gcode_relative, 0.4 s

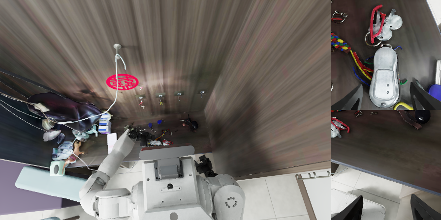R 208 -232 100, 71 23 -67, 31 -95 0, 59. L 386 94 42, -14 -63 -76, -98 21 0, 59. Camera 35 7 1520, 38 -3 -93, -10 -99 -1

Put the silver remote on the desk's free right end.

T1 G91 G1 X0.0 Y0.0 Z0.0 A0.0 B0.0 C0.0 S59.7
T2 G91 G1 X-1.1 Y-0.7 Z-15.8 A0.0 B0.0 C0.0 S58.4
